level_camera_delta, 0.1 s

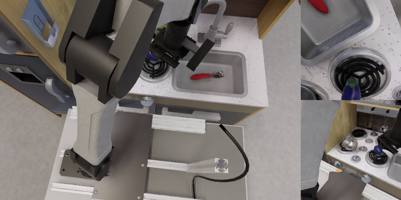R 25 545 381, -6 99 8, -61 3 -79, 52. Camera 703, 0 94 35, 100 0 0

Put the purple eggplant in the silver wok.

R486482507504504501501
